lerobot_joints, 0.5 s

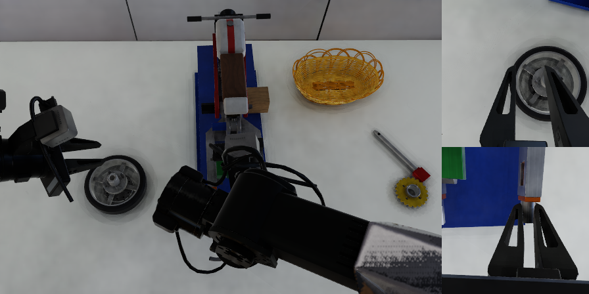R joints 65 121 -105 69 -34 55, 241 -44 116, 56 -20 -81, 5 -96 27, 13. L joints 0 94 -51 15 -43 55, 309 221 108, 39 -68 -62, -90 -43 -9, 28. Camera 37 12 684, 45 1 -89, 2 -100 0
{"right_j1.pos": 64.6, "right_j2.pos": 121.0, "right_j3.pos": -105.4, "right_j4.pos": 68.9, "right_j5.pos": -34.3, "right_j6.pos": 54.7, "right_grip.pos": 13, "left_j1.pos": 0.3, "left_j2.pos": 94.3, "left_j3.pos": -51.3, "left_j4.pos": 15.2, "left_j5.pos": -43.3, "left_j6.pos": 54.7, "left_grip.pos": 29}

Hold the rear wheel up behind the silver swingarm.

{"right_j1.pos": 64.6, "right_j2.pos": 121.0, "right_j3.pos": -105.4, "right_j4.pos": 68.9, "right_j5.pos": -34.3, "right_j6.pos": 54.7, "right_grip.pos": 0, "left_j1.pos": 4.5, "left_j2.pos": 98.7, "left_j3.pos": -45.2, "left_j4.pos": 9.1, "left_j5.pos": -38.6, "left_j6.pos": 50.6, "left_grip.pos": 29}
